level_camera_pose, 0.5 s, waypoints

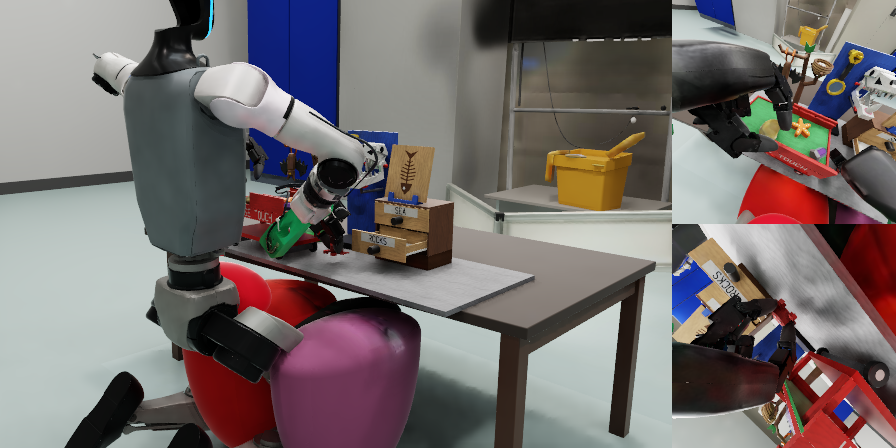R -1 305 1237, 60 76 25, -43 5 90, 27, tips 4 68 132, 1 105 126, -42 41 60. L -181 180 1330, 40 85 -34, -82 16 -56, 20, tips 5 -72 129, 2 -100 124, -42 -40 59. Camera 352, 0 20 98, 100 0 0
R500576559560576525457505590027t500500500i500500500m500500500 L455545582540585466418516444020t500500500i500500500m500500500

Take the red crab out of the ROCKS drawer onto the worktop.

R499581559559577525456505590000 L455545583540585466418516445025t500499500i500501500
